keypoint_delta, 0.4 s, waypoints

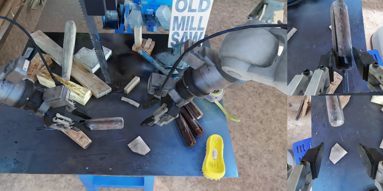R 2 530 326, -59 81 5, 9 1 100, 53. L -150 565 322, 64 77 2, 5 -1 -100, 29. Camera 710, 0 81 59, 100 0 0

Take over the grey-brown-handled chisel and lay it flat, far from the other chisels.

R604548555488501550542501544 L397537516491500595478499533
